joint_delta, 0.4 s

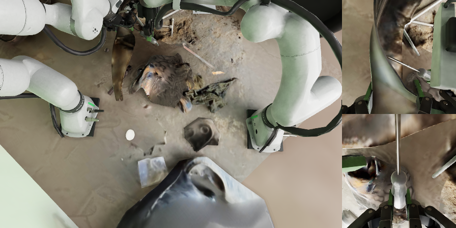R joints 34 52 31 -68 -5 106 -18, 362 141 141, -35 5 -93, 91 -20 -36, 22. L joints -26 -24 -8 -167 -15 164 -25, 359 257 190, 29 -22 -93, 10 -96 26, 67. Camera -282 -4 1041, 27 1 -96, 8 -100 1

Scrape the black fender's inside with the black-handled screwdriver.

R482453482396484636535478 L507552636538495503657461
